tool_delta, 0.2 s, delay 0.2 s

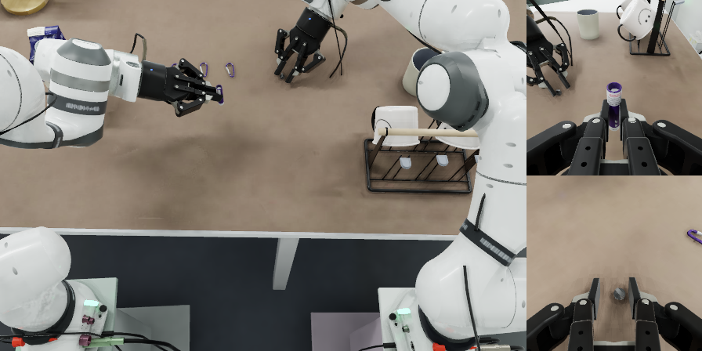R 62 980 704, -49 67 -56, -74 3 67, 33. L -92 866 570, 91 40 4, 5 0 -100, 12. Camera 998, 1 91 40, 100 -1 0

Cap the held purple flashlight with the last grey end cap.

R497504501498502498499 L500500500500500500488
